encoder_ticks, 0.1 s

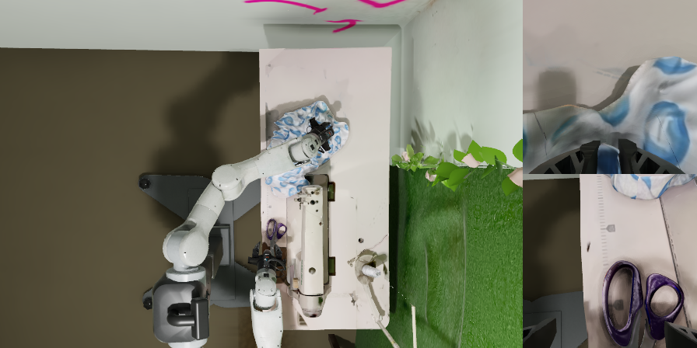R joints 0 -67 -19 -115 88 37 -11, 278 139 124, 4 57 -82, 100 -8 -1, 59. L joints 49 -41 -61 -44 -55 37 13, 545 629 49, 54 42 -73, 46 -87 -17, 10. Camera 262 484 1988, 0 -3 -100, 100 -2 0
2045,1290,1828,736,3053,2470,1926,59,2611,1577,1357,1553,1420,2474,2195,10

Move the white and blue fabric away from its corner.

2045,1290,1828,736,3053,2470,1926,60,2627,1588,1318,1553,1387,2490,2240,0
